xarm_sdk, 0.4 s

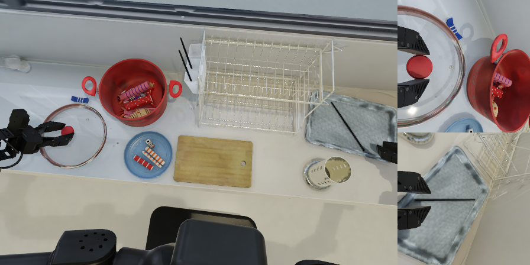R 455 -605 108, 56 37 -74, 54 -84 -1, 24. L 364 564 103, 49 -34 -80, -57 -82 0, 48. Camera 147 35 1019, 29 4 -96, 13 -99 0
right.set_servo_cartesian([455.4, -604.7, 108.1, -179.4, -42.5, 32.6])
right.set_gripper_position(187)
left.set_servo_cartesian([363.7, 563.9, 102.8, -180.0, -36.9, -34.8])
left.set_gripper_position(375)

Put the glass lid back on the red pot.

right.set_servo_cartesian([455.1, -604.1, 108.0, -179.3, -42.5, 32.4])
right.set_gripper_position(188)
left.set_servo_cartesian([355.2, 555.4, 140.4, -182.0, -38.2, -40.8])
left.set_gripper_position(195)
